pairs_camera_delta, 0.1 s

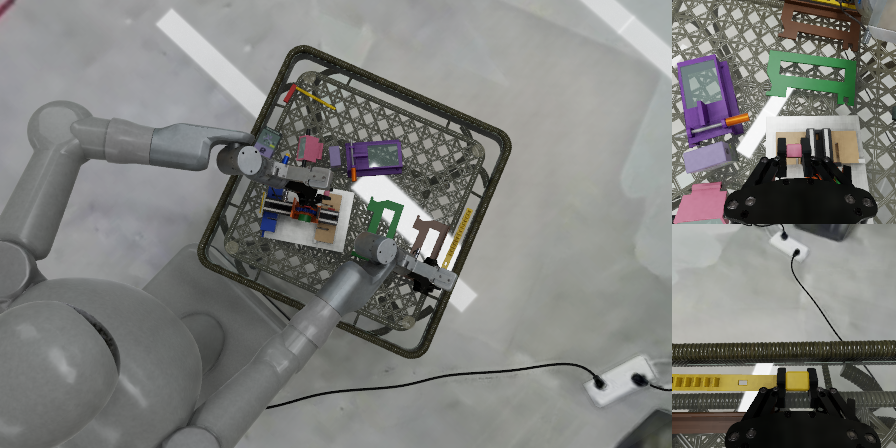R 255 146 1462, 67 37 64, -42 90 -9, 19. L -24 -72 1364, 69 22 69, -20 97 -11, 14. Camera 1491, 0 -10 -99

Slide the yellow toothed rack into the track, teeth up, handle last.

R: position x=+0 y=+0 z=+0 rotation rx=+0.1 ry=-0.2 rz=+0.0 grip=-19 | L: position x=+0 y=+0 z=+0 rotation rx=+0.0 ry=+0.0 rz=-0.1 grip=-14
